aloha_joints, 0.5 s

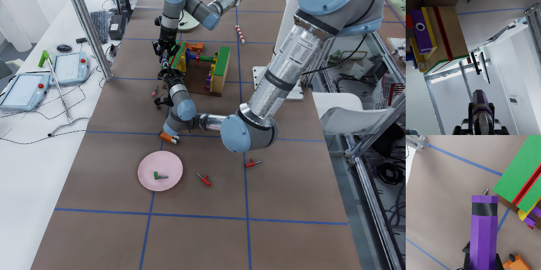R joints 38 -20 68 -84 106 133, 610 116 243, 25 16 -95, -89 -36 -30, 31. L joints -44 -124 -56 -221 -100 168, 586 171 249, 38 -93 -3, 89 35 28, 11. Camera 377 1112 1026, 3 -58 -82, -100 -4 0
[-0.771, -2.168, -0.971, -3.856, -1.743, 2.930, 0.13, 0.668, -0.342, 1.183, -1.473, 1.846, 2.321, 0.36]

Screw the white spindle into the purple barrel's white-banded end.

[-0.771, -2.167, -0.972, -3.856, -1.743, 2.930, 0.35, 0.668, -0.342, 1.183, -1.473, 1.844, 2.321, 0.00]
